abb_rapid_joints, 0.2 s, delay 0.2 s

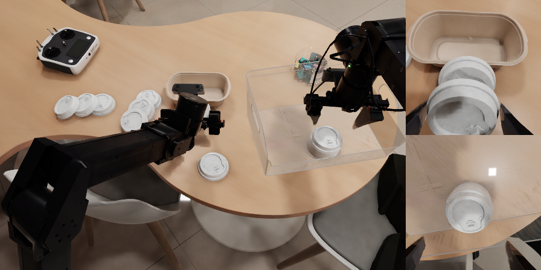R joints 4 123 121 -85 -1 9, 427 -279 114, -1 0 -100, -12 -99 0, 87. L joints -34 118 78 0 -22 -17, 500 62 54, 77 -7 -63, -8 -100 1, 79. Camera 2 2 699, 56 4 -83, 1 -100 -5
T_ROB_R: MoveAbsJ [3.9,123.3,120.8,-84.8,-0.7,9.4], vmax, fine, tool0;
T_ROB_R: g_MoveTo 87.3;
T_ROB_L: MoveAbsJ [-34.3,118.2,78.3,0.5,-21.7,-17.5], vmax, fine, tool0;
T_ROB_L: g_MoveTo 79.2;

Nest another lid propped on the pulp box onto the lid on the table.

T_ROB_R: g_MoveTo 87.8;
T_ROB_L: MoveAbsJ [-36.3,116.6,89.7,-28.5,-15.9,-19.8], vmax, fine, tool0;
T_ROB_L: g_MoveTo 66.3;
